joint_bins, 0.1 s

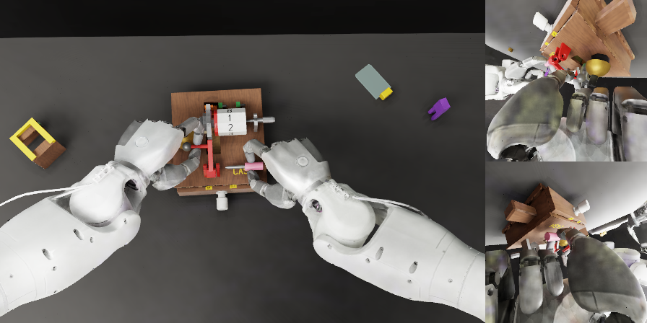R joints 59 -39 0 86 -105 -22 -19, 471 -42 78, 25 50 -83, -97 9 -24, 11, tips -45 -82 191, -42 -100 190, -23 -75 100, -5 -78 94, 15 -85 83. L joints 83 -36 -25 80 -82 -24 -8, 509 40 108, 14 -53 -84, 97 -7 21, 4, tips -36 90 189, -36 101 188, -17 77 102, 2 78 96, 21 80 84. Camera 260 -6 1026, 23 -3 -97, -11 -99 0

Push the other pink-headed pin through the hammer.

128 128 128 128 128 128 128 0 128 128 128 128 128 128 128 128 128 128 128 128 128 128 128 127 129 128 127 128 128 128 0 128 128 128 128 128 128 128 128 128 128 128 128 128 128 128
